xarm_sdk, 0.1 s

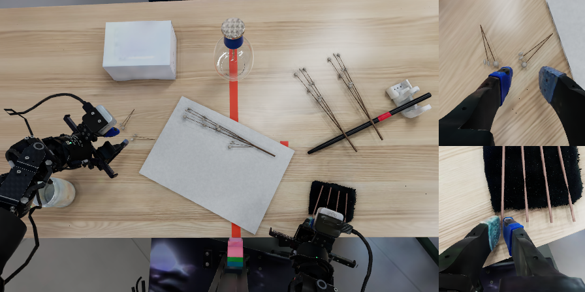R 119 -166 13, 56 -22 -79, -37 -93 0, 1. L 305 251 49, 38 -44 -82, -75 -66 0, 27. Camera 146 -4 701, 20 5 -98, -1 -100 -6
right.set_servo_cartesian([118.5, -165.6, 13.5, 180.0, -37.4, -21.6])
right.set_gripper_position(12)
left.set_servo_cartesian([304.8, 251.2, 49.0, 179.8, -35.4, -48.9])
left.set_gripper_position(254)

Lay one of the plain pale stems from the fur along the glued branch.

right.set_servo_cartesian([119.1, -165.4, 14.8, 179.9, -37.6, -21.5])
right.set_gripper_position(0)
left.set_servo_cartesian([304.7, 251.0, 48.9, 179.8, -35.3, -49.0])
left.set_gripper_position(261)
